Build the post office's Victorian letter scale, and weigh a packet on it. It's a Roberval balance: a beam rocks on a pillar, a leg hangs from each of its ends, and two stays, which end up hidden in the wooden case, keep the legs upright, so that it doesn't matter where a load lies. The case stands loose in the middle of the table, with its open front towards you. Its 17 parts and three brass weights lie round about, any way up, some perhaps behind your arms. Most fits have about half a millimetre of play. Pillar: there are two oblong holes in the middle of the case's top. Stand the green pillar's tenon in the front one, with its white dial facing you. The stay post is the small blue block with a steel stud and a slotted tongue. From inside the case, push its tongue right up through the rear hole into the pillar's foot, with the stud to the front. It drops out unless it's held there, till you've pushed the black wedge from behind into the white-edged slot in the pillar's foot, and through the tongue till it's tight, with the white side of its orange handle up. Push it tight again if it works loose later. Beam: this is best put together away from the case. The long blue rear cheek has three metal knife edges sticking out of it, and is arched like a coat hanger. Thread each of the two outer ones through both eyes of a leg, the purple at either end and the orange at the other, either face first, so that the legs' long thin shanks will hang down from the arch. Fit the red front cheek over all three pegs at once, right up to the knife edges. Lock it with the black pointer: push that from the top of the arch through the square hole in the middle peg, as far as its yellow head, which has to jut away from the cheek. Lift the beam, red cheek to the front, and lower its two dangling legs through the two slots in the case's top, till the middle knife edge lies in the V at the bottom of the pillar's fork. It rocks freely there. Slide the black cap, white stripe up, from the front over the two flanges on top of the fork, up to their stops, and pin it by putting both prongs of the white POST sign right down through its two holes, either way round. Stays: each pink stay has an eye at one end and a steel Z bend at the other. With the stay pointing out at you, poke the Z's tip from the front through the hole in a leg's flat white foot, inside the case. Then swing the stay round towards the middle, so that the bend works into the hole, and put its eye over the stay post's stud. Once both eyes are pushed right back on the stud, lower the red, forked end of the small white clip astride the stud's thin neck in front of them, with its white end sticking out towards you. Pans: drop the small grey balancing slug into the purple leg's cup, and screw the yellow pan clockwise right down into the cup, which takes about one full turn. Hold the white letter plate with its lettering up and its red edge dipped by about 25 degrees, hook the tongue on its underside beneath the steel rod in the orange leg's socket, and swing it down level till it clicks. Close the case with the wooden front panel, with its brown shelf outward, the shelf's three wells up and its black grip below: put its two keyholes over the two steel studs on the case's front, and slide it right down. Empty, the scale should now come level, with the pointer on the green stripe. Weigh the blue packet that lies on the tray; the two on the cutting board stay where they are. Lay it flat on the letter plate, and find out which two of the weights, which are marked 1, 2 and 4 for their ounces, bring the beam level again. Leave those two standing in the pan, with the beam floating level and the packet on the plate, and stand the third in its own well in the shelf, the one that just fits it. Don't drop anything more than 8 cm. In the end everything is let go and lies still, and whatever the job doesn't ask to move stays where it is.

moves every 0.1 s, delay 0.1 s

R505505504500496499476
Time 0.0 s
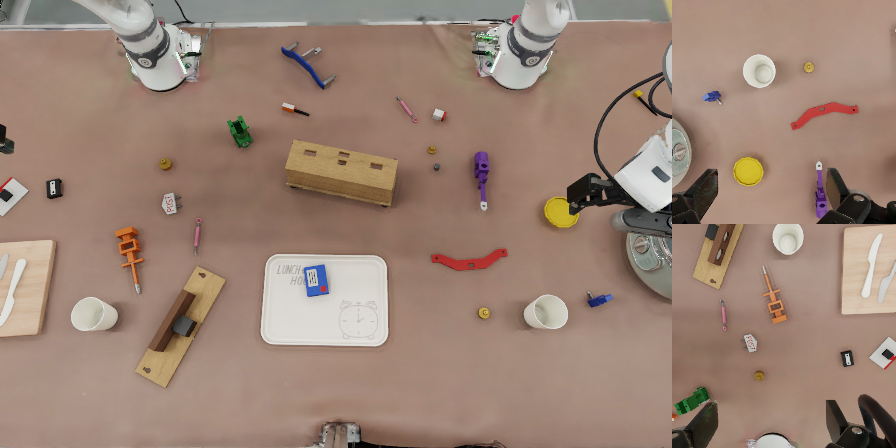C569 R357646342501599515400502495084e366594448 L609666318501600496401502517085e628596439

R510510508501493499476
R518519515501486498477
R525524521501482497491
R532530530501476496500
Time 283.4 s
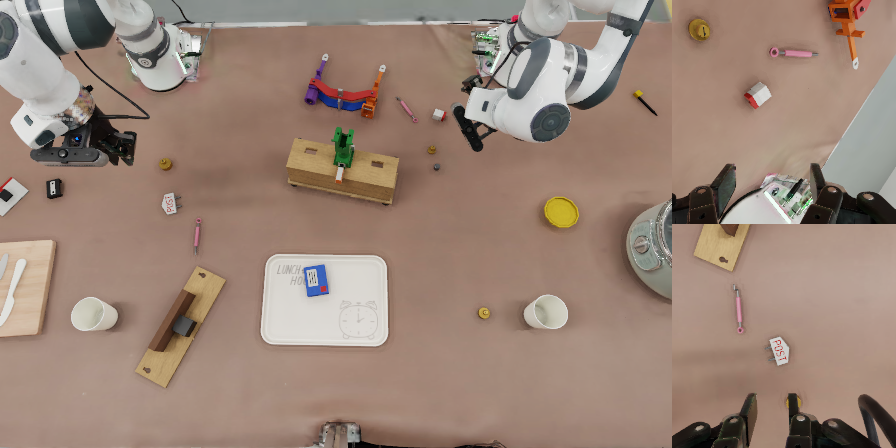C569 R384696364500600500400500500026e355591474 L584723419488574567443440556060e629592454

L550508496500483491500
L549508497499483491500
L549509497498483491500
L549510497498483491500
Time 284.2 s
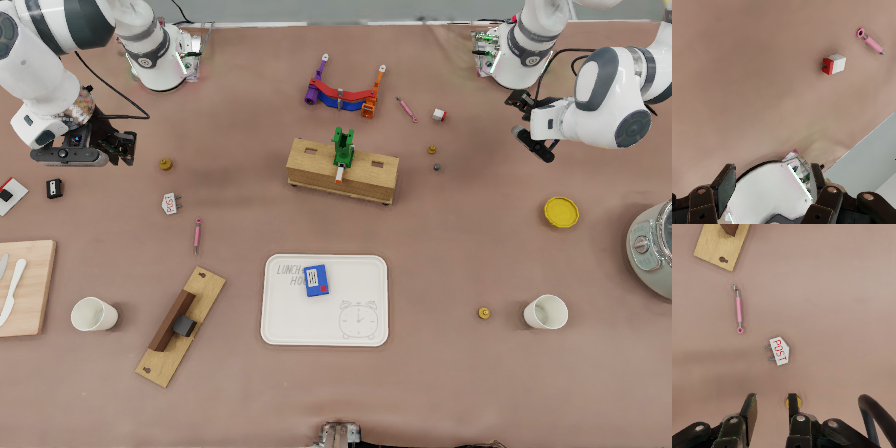C569 R384696364500600500400500500026e355591474 L614727415479575563419450532060e637592456

L534510499496487493500
L534510499496488493500
L536510499496487492500
L543512499495486491500
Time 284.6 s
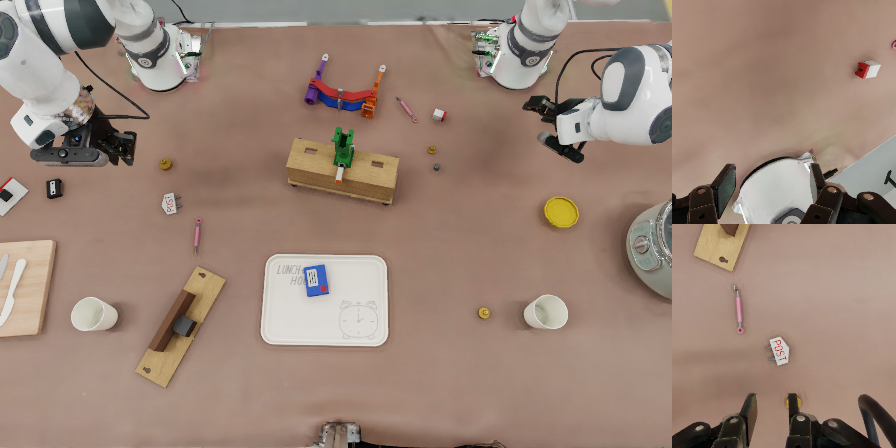C569 R384696364500600500400500500026e355591474 L625729414476577559413456522060e639592457

L533510500496489493500
L535510501496488493500
L537510501495487492500
L544511501495486491500
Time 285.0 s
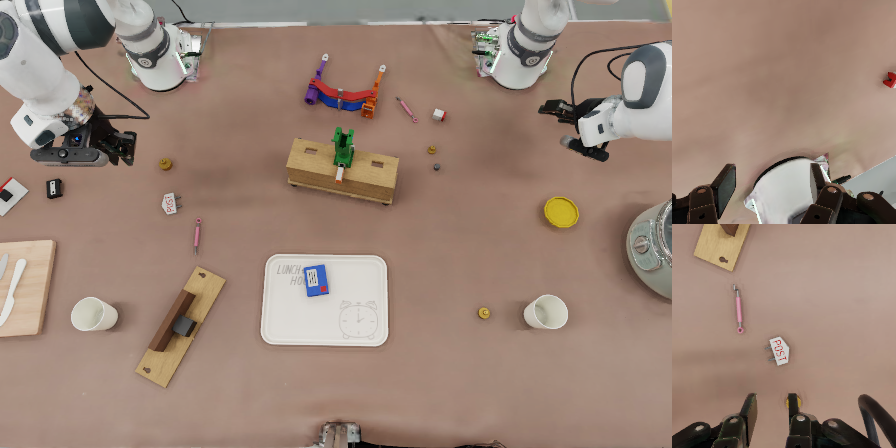C569 R384696364500600500400500500026e355591474 L636732413474579555408462512060e641592458

L533509501495489493500
L534509503496489493500
L537509503495488492500
L543511504495487491500
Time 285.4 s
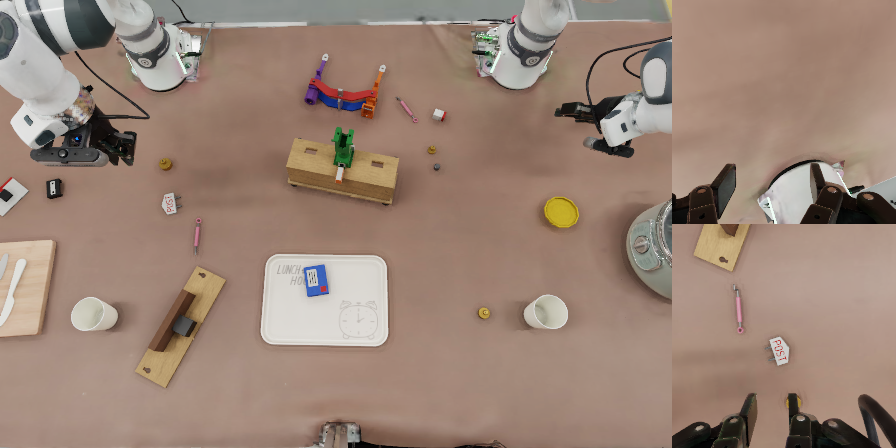C569 R384696364500600500400500500026e355591474 L648734413473582551405468503060e643592459

L533509504496490493500
L535509505496489493500
L537509506496489492500
L544510507496488491500
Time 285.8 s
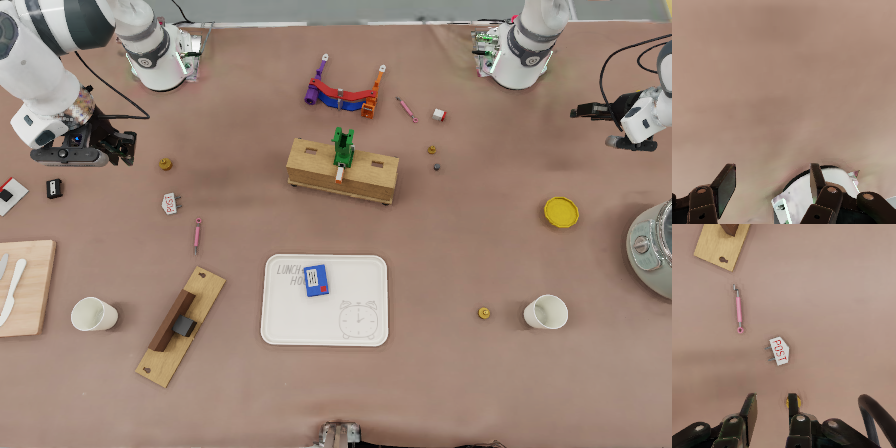C569 R384696364500600500400500500026e355591474 L659735414473585546404473493060e644592461

L535509506496491493500
L537508507496490493500
L540509508497490492500
L546509509497489491500
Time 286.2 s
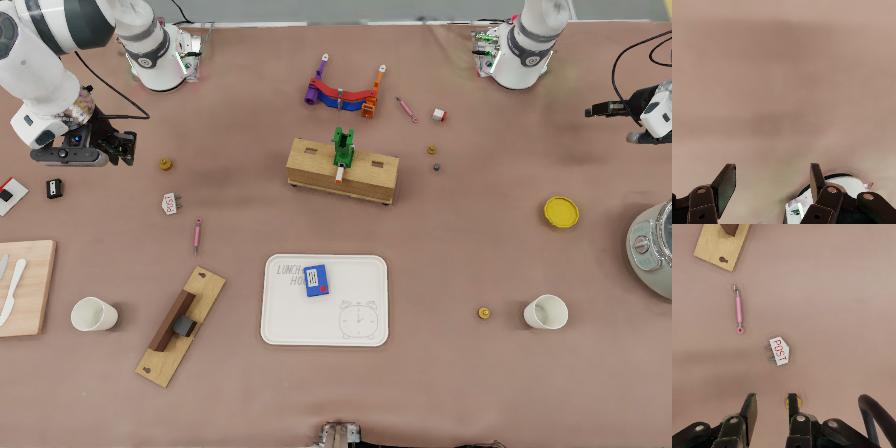C569 R384696364500600500400500500026e355591474 L669737416473587540404477484060e646592462

L537508507498491492500
L540507509498491492500
L544508511498491491500
L551508514498490490500
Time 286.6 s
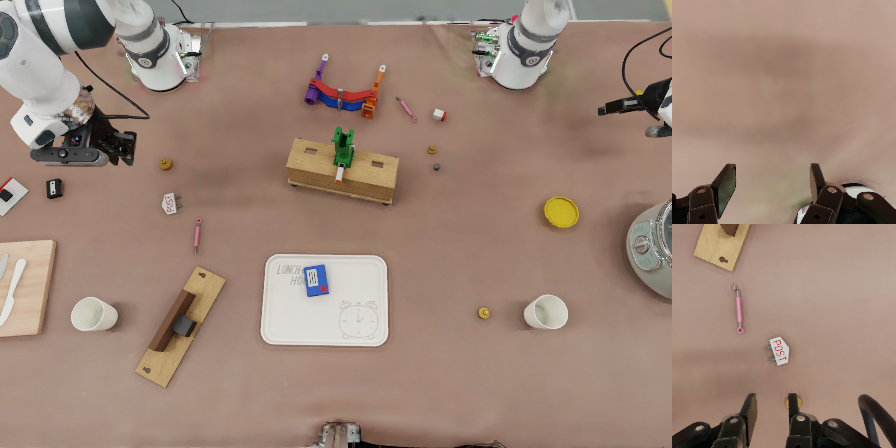C569 R384696364500600500400500500026e355591474 L678738419473590535405481475060e647592464

L542507512499492492500
L543507514500492492500
L546508516500493491500
L552508519500492490500
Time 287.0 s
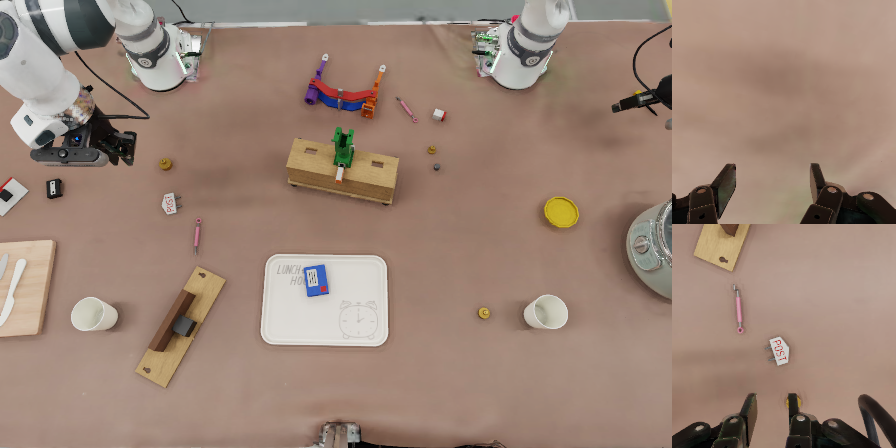C569 R384696364500600500400500500026e355591474 L689738423474592529407485467060e648592465

L555508523500492490500
L555507526500492490500
L549506524500494491500
L545506524501495491500
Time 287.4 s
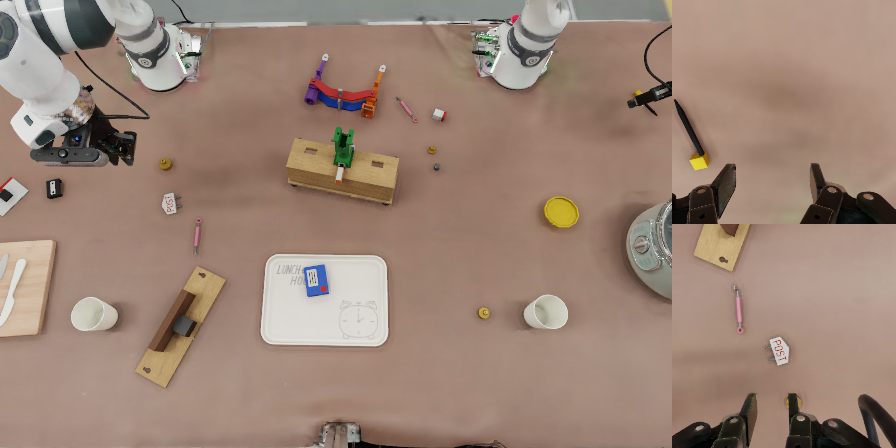C569 R384696364500600500400500500026e355591474 L701740428478594525410490457060e649593463

L540505522501496492500
L537505520501497493500
L529504515501498494500
L527504513501498495500
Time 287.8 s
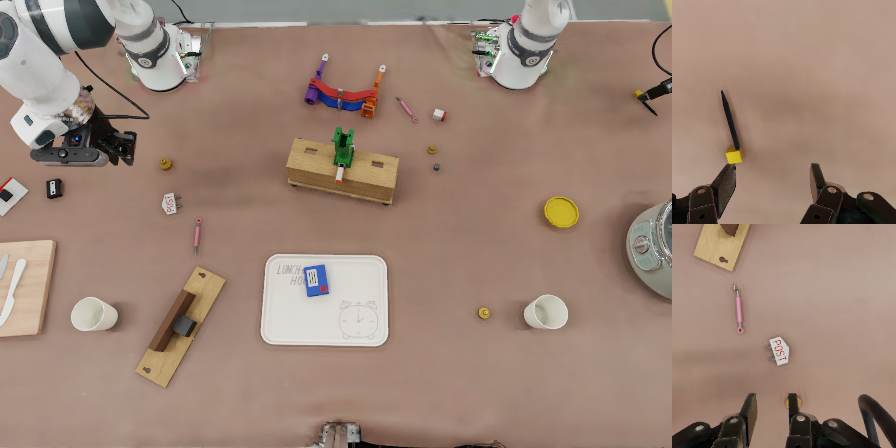C569 R384696364500600500400500500026e355591474 L710740433481595523412494452060e649593462

L524503511501499495500
L523503510501499495500
L522503509501499495500
L520503508500499496500
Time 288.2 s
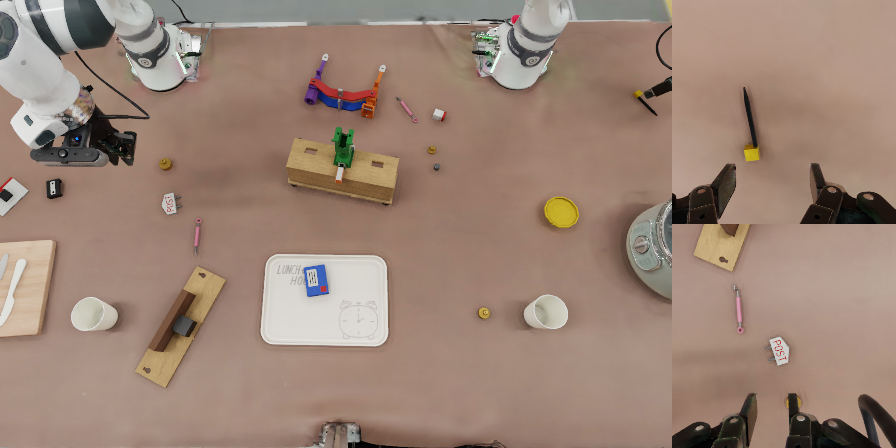C569 R384696364500600500400500500026e355591474 L714740436483596523414496450060e650593461

L520503508500499496500
L519504508500499496500
L519504508500498496500
L517503506500499497500
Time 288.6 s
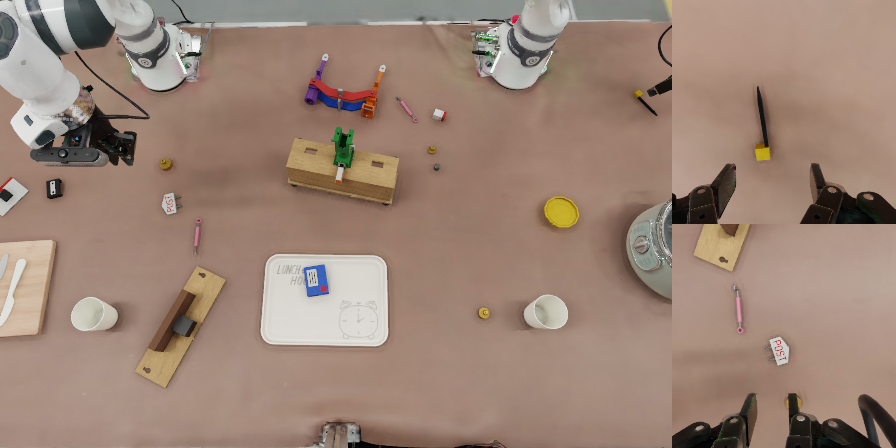C569 R384696364500600500400500500026e355591474 L716740438484596522414497449060e650593460

L515503505501499497500
L513503503
L512503502
L511503502
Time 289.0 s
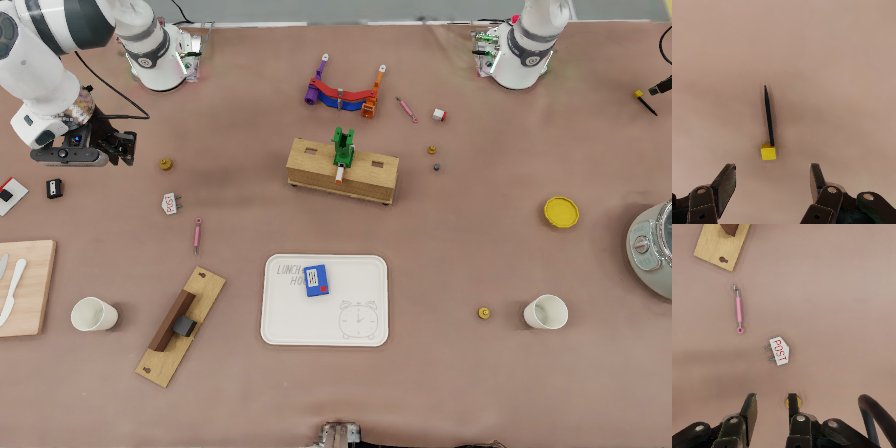C569 R384696364500600500400500500026e355591474 L717741439484596522414498448060e650593459

L511503501
L511502501
L511502501
L511502501
L510503501
L510503501
L509502501
